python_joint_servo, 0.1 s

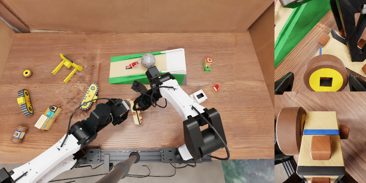R joints 23 99 66 -60 -41 -21, 228 -33 105, -26 59 -76, 58 -54 -62, 31. L joints -43 59 25 -2 0 16, 231 33 124, 58 -56 -59, -78 -59 -20, 63. Camera 53 -33 850, 33 0 -95, -1 -100 0
right.servo_j([0.403, 1.730, 1.145, -1.045, -0.720, -0.361])
right.gripper.move(0.031)
left.servo_j([-0.758, 1.035, 0.431, -0.033, 0.007, 0.273])
left.gripper.move(0.063)

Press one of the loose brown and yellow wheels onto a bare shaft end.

right.servo_j([0.403, 1.730, 1.145, -1.045, -0.718, -0.361])
right.gripper.move(0.000)
left.servo_j([-0.755, 0.943, 0.431, -0.122, 0.014, 0.266])
left.gripper.move(0.064)
